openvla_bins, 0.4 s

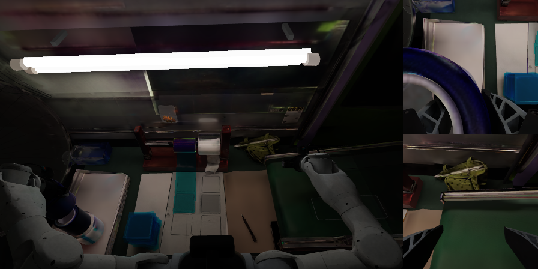R 462 146 1057, -1 6 100, 100 -7 1, 80. L -574 252 852, 3 41 91, 100 -2 -2, 30. Camera 1245, -3 -63 -77

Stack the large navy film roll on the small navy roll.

128 128 128 128 128 128 255 127 155 128 128 128 128 0
